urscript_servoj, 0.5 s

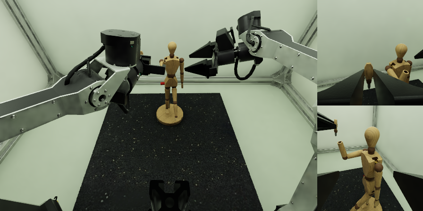R joints 8 107 102 -36 -59 -38, 442 -79 310, 25 90 -34, 96 -27 0, 88. L joints -42 81 72 -6 -36 -4, 390 82 358, 97 -9 -22, -11 -99 -7, 13. Camera -44 9 591, 70 4 -71, 3 -100 -3
servoj([0.1376, 1.8724, 1.7767, -0.6234, -1.0377, -0.6693]) # right
rq_move(1) # right
servoj([-0.7263, 1.4179, 1.2641, -0.1049, -0.6305, -0.0762]) # left
rq_move(217) # left

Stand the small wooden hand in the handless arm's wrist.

servoj([-0.8269, 1.5478, 1.2865, 0.2449, -0.7011, 0.1439]) # left
rq_move(255) # left
